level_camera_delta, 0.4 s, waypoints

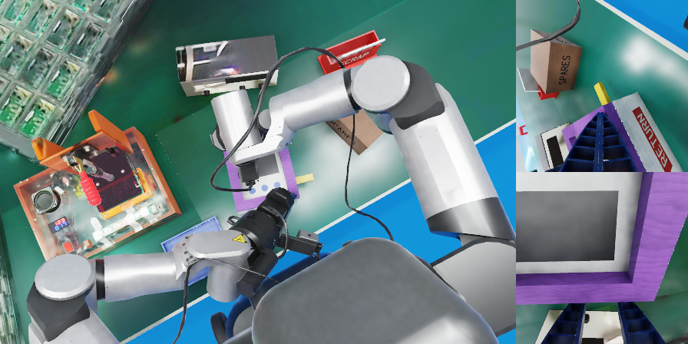R -45 992 249, -4 98 17, -97 0 -22, 34. L 76 956 99, 47 72 50, -25 66 -71, 0. Camera 1071, 0 99 16, 100 0 0

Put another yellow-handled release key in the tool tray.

R499516500500500500496 L496506497497498500501
